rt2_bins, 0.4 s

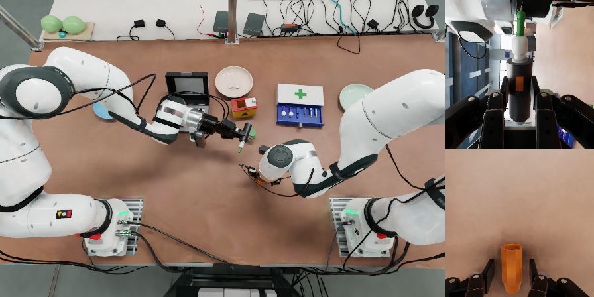R 155 -118 19, 0 0 -100, -38 -93 0, 47. L 308 -28 180, -34 -94 0, -4 1 -100, 29. Camera -11 32 940, 33 2 -95, -1 -100 -3

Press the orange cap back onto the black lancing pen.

0 128 128 128 128 129 129 233 128 128 128 128 128 128 254
